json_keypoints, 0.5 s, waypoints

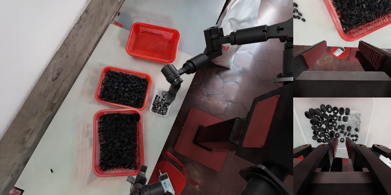R 413 -22 55, 0 0 -100, 12 -99 0, 22. L 389 464 184, 4 -1 -100, 4 -100 2, 86. Camera 424 292 1245, 10 -22 -97, -91 -42 0
{"right": {"points": [412.2, -22.6, 175.1, 410.1, -1.4, 55.2, 415.0, -43.4, 55.1]}, "left": {"points": [384.2, 465.6, 304.2, 390.6, 411.1, 185.1, 386.4, 516.6, 183.5]}}

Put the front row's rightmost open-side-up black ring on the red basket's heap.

{"right": {"points": [411.7, -22.8, 169.7, 409.5, -0.9, 49.7, 414.6, -44.4, 49.7]}, "left": {"points": [382.5, 467.0, 303.1, 388.9, 412.6, 184.0, 384.6, 518.1, 182.3]}}
